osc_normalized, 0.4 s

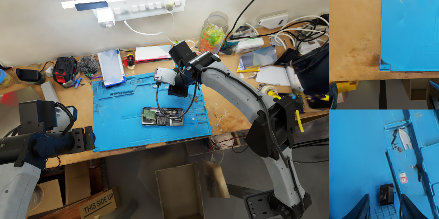R 485 -42 38, 15 36 -92, 94 -34 2, 32. L 332 297 137, 24 -2 -97, -4 -100 1, 89. Camera 185 49 712, 31 -7 -95, -21 -98 0

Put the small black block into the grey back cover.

[0.016, -0.012, -0.051, -0.015, -0.003, -0.014, 0.35, 0.000, 0.002, -0.001, 0.000, 0.000, 0.000, -0.83]
